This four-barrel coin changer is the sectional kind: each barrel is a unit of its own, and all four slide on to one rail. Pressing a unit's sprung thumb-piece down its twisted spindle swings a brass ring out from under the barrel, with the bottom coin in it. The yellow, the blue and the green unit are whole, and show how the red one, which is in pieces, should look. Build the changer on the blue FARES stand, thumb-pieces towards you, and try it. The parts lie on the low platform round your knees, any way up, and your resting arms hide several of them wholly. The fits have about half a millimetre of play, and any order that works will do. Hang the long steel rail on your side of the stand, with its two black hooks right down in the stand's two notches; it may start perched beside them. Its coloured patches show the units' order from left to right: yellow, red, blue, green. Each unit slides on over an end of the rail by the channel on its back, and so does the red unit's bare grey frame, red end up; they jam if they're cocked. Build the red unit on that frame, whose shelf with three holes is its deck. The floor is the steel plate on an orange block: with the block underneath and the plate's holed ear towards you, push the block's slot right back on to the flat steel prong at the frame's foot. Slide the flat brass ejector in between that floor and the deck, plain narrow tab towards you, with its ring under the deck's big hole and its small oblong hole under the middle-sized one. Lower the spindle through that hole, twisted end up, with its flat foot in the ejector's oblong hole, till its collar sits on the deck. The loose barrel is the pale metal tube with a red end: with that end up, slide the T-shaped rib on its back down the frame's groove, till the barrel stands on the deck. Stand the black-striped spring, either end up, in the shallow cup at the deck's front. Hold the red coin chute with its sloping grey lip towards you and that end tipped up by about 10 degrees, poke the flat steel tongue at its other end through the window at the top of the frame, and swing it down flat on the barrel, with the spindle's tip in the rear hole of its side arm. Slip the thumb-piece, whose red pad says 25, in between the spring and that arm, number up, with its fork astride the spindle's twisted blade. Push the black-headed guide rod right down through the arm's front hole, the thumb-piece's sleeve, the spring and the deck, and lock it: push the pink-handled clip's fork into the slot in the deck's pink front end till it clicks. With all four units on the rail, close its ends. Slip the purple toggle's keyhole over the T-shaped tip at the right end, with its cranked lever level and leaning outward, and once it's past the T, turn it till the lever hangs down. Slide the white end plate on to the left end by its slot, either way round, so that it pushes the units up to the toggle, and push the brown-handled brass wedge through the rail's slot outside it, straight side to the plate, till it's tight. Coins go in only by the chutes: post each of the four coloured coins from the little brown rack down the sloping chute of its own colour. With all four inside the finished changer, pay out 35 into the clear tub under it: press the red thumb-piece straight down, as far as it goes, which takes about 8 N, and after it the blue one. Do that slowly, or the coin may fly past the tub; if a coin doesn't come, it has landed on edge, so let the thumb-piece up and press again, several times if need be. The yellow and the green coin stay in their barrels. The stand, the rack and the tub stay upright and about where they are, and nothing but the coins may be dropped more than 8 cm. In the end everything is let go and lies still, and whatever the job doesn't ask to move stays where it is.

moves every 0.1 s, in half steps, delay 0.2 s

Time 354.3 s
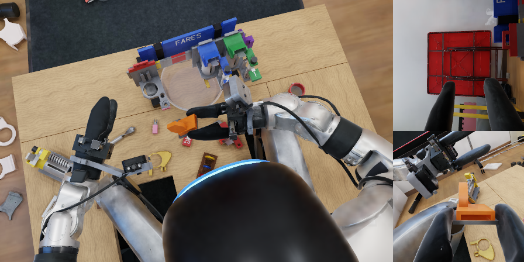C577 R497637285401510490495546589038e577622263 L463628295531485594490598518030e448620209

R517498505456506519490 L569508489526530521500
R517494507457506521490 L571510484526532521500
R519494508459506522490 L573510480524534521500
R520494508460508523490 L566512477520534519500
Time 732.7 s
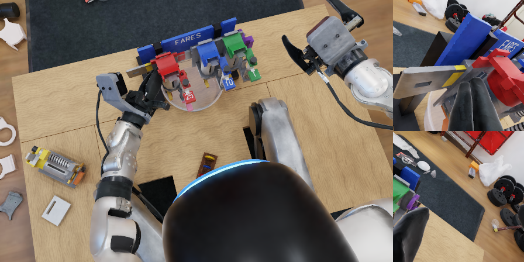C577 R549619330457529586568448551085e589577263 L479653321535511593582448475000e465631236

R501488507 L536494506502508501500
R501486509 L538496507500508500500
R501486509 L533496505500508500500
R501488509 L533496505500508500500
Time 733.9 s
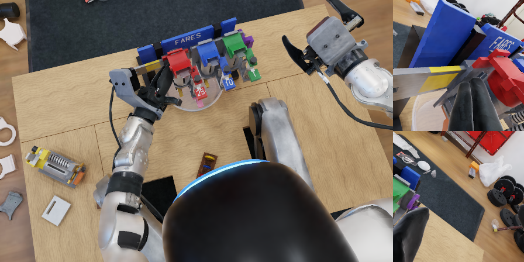C577 R549619330457529586568448551085e589577263 L484653323535512593582448475000e468631238

R501488509 L522496500500508500500
R501488509 L522494500502508501500
R503490508 L522494500503508499500
R503488508 L522494500503508499500
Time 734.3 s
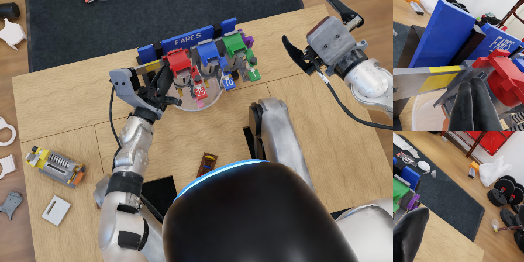C577 R549619330457529586568448551085e589577263 L484653323536512593582448475000e468631238

R501488507 L522494500502508501500
R501488509 L520494499500508500500
R501488509 L522494500500508500500
R503488510 L522494500502508501500
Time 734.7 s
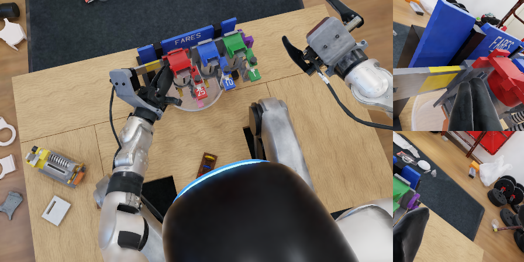C577 R549619330457529586568447551085e589577263 L484653323536512593582448475000e468631238

R503488508 L520494499503508499500
R501488507 L520494499503508499500
R501488509 L522494500503508499500
R501488509 L522494500502506501500
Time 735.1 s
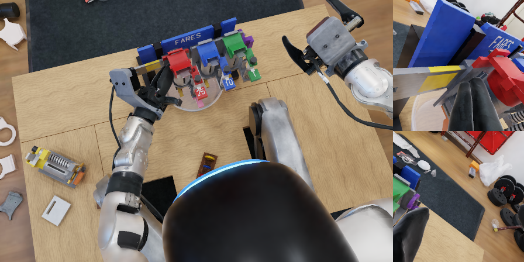C577 R549619330457529586567447552085e589577263 L484653323536512592582448475000e467631238

R503488508 L520494499502506501500
R503490508 L522494500502506501500
R501488509 L520494499503508499500
R501486509 L520494499503508499500
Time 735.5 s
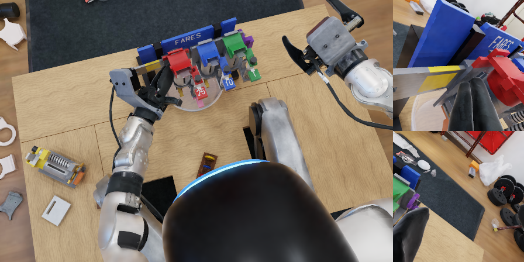C577 R549619330457529586567447552085e589577263 L484653323536512593582448475000e467631237

R503488508 L520494499503508499500
R503488508 L520496499500506500500
R501486509 L520496499500506500500
R501488509 L520494499500506500500
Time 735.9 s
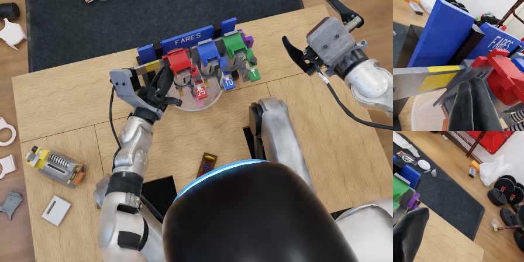C577 R549619330457529586567447552085e589577263 L485653323536512593582448475000e467631237

R501488509 L520496499503508499500
R503490508 L520494499503508499500
R503488508 L520496499503508499500
R501488507 L519496501502506501500
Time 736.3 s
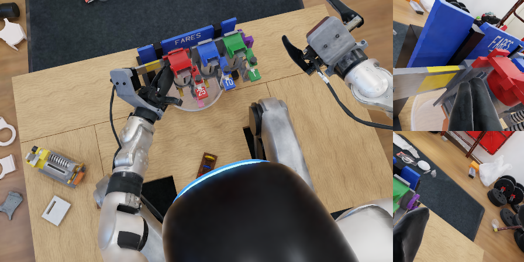C577 R549619330457529586568448551085e589577263 L485653323536512592582448475000e467631237

R501486509 L519494501502506501500
R501488509 L519496501500506500500
R501488509 L520496499500506500500
R501488507 L520494499500506500500
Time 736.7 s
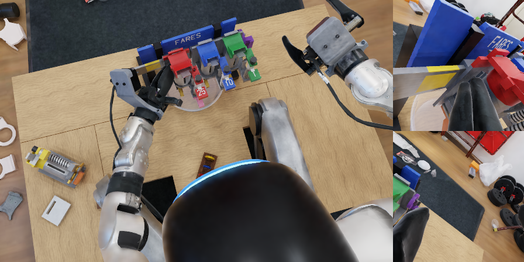C577 R549619330457529586568447551085e589577263 L485653323536512593582448475000e468631237

R501490507 L520494499503508499500
R501488507 L518494499503508499500
R501488509 L518494499503508499500
R501488509 L517494501502506501500
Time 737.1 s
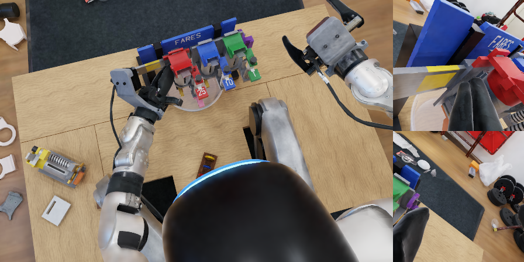C577 R549619330457529586568448551085e589577263 L485653323536512592582448475000e468631237

R501488509 L517494501502506501500
R503490508 L517494501502506501500
R503488508 L517494501502506501500
R501490507 L517494501502506501500
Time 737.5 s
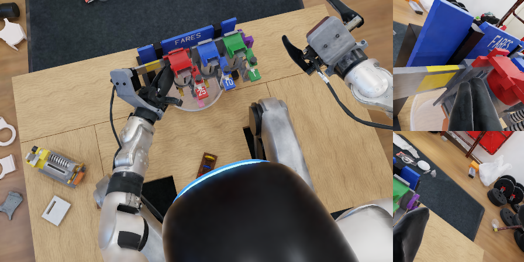C577 R549619330457528586568448551085e589577263 L485653323536512592582448475000e468631237

R500490504 L517496501503506499500
R500492504 L515496500503506499500
R502492505 L511496500
R500492506 L504498500
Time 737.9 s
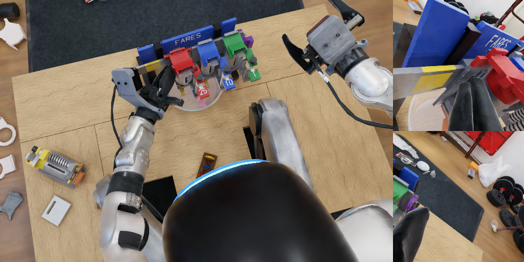C577 R549619331458528586568447551085e589577263 L486652323538511592581448473000e468631238

R500492506 L504498500
R500492504 L504498500
R502494505 L504498500
R502492505 L504498500
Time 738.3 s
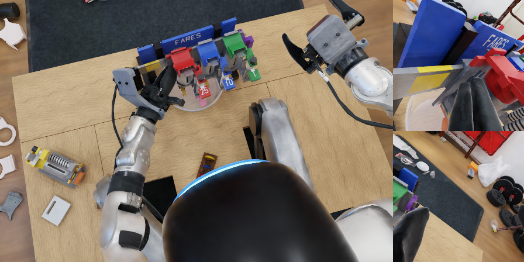C577 R549619331458528586568447551085e589577263 L486652323538511592581448473000e468631238

R500492504 L504498500
R500492504 L504498500
R500492504 L504500500
R500492504 L504500500
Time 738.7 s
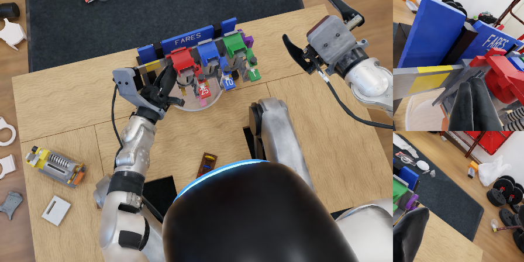C577 R549619331458528586568447551085e589577263 L486652323538511592581448473000e468631238

R500492504 L508498501
R500492504 L513498501
R500492504 L516498502
R500492504 L522496505501504498500
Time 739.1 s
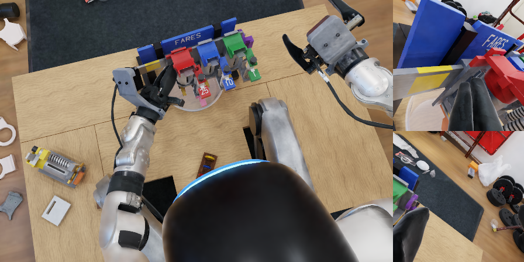C577 R549619331458528586568447551085e589577263 L486652323538511592581449472000e468631238

R500494504 L521496502
R501498503 L519496501
L519496501
L519496501
